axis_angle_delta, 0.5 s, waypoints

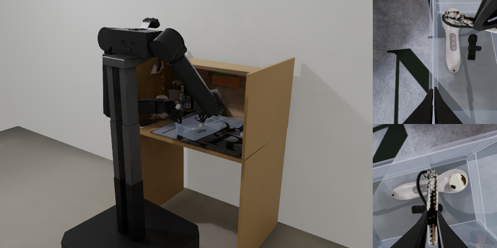R 524 -92 73, 9 25 -96, 95 -31 1, 13. L 418 -9 73, 62 -4 -79, -7 -100 -1, 1. Base. Camera -1097 -1335 795, 72 61 -34, 64 -76 0

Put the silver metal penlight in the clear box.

right position: -0.1 0.1 -3.4; rotation: -0.78 0.58 -0.23 3.4; gripper: 2.5
left position: 0.0 0.0 0.0; gripper: 0.0
base: 0.0 0.0 0.0
